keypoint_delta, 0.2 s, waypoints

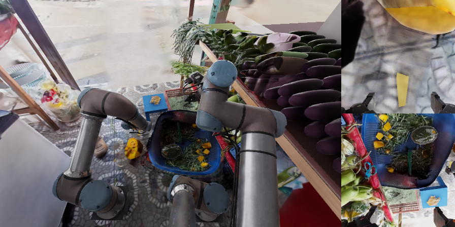R 151 480 482, 1 86 51, -100 1 -1, 88. L -267 1119 722, 0 100 0, -100 0 -4, 87. Camera 1163, 2 77 64, 100 -3 0

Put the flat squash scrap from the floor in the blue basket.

L500503499505499501496499500
